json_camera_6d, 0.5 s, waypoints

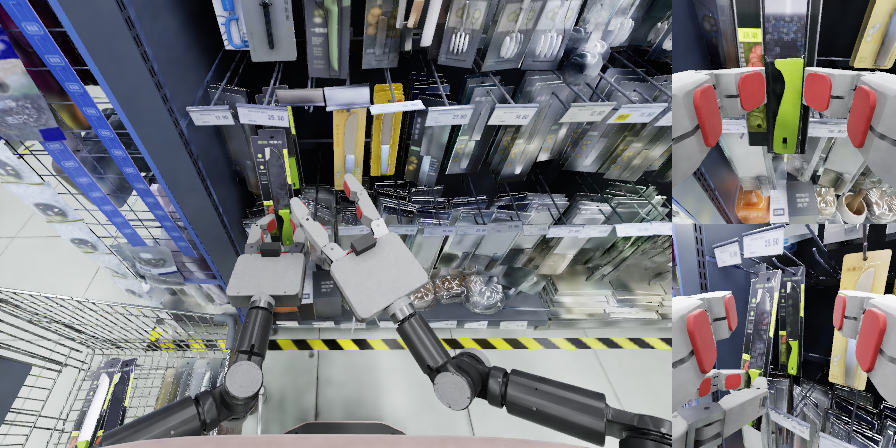R -28 -63 662, -50 -76 40, 86 -41 30, 106. L -135 -13 824, 2 -62 78, 100 0 -2, 22. Base. Camera 1461, -2 -64 -77
{"right": {"position": [-0.028, -0.063, 0.662], "rotation": [0.066, -0.500, -0.864, 0.862, -0.407, 0.301], "gripper": 0.106}, "left": {"position": [-0.135, -0.013, 0.824], "rotation": [-0.013, -0.785, -0.619, 1.000, 0.001, -0.023], "gripper": 0.022}, "base": [0.000, 0.000, 0.000]}

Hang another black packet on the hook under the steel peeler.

{"right": {"position": [-0.028, -0.063, 0.662], "rotation": [0.066, -0.499, -0.864, 0.862, -0.408, 0.302], "gripper": 0.106}, "left": {"position": [-0.134, -0.053, 0.794], "rotation": [-0.010, -0.779, -0.627, 1.000, 0.006, -0.023], "gripper": 0.021}, "base": [0.000, 0.000, 0.000]}
